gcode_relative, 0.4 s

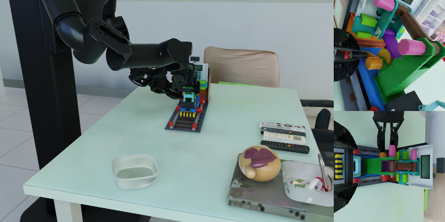R 373 139 140, -4 77 -64, 100 5 0, 64. L 301 305 61, 70 48 -52, 3 -76 -65, 15. Camera 648 -1114 556, -26 89 -37, 96 28 0

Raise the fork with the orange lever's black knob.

T1 G91 G1 X0.0 Y0.0 Z0.0 A0.0 B0.0 C0.0 S23.1
T2 G91 G1 X0.3 Y4.5 Z9.5 A0.0 B0.0 C0.0 S0.0
